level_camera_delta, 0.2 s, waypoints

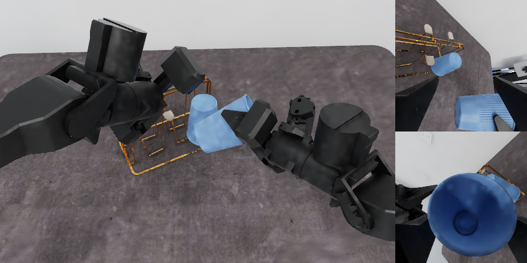R 67 392 357, -69 17 70, 46 85 25, 71. L -39 366 400, 46 55 70, 70 -71 10, 86. Camera 623, 0 76 66, 100 0 0

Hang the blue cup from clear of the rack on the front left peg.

R488482507496498514482 L489489484502498481500
